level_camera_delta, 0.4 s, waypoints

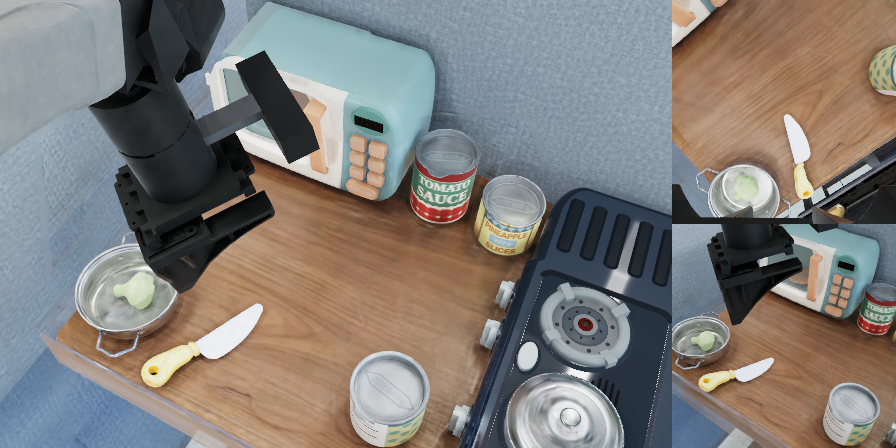R -139 500 332, 18 98 6, 42 -2 -91, 52. Camera 623, 0 81 59, 100 0 0

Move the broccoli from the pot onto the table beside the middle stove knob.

R434523526503534494501
